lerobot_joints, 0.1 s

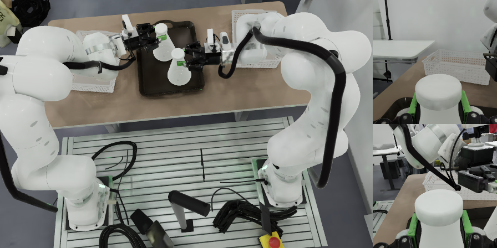R joints 5 9 13 -139 105 102 -147, 443 -28 152, 4 100 -1, 100 -4 0, 46. L joints -5 19 -11 -123 -113 112 149, 578 28 155, 25 -97 0, -97 -25 0, 46. Camera -268 0 1120, 40 -3 -92, -10 -99 -2
{"right_j1.pos": 5.3, "right_j2.pos": 9.0, "right_j3.pos": 12.6, "right_j4.pos": -138.6, "right_j5.pos": 104.8, "right_j6.pos": 102.3, "right_j7.pos": -147.4, "right_grip.pos": 56, "left_j1.pos": -5.5, "left_j2.pos": 18.8, "left_j3.pos": -11.5, "left_j4.pos": -122.7, "left_j5.pos": -113.2, "left_j6.pos": 111.6, "left_j7.pos": 148.9, "left_grip.pos": 57}

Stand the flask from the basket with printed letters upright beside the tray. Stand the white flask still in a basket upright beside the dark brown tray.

{"right_j1.pos": 5.4, "right_j2.pos": 9.8, "right_j3.pos": 12.6, "right_j4.pos": -138.3, "right_j5.pos": 105.3, "right_j6.pos": 102.4, "right_j7.pos": -148.1, "right_grip.pos": 8, "left_j1.pos": -5.6, "left_j2.pos": 19.6, "left_j3.pos": -11.5, "left_j4.pos": -122.4, "left_j5.pos": -113.4, "left_j6.pos": 111.4, "left_j7.pos": 149.4, "left_grip.pos": 8}
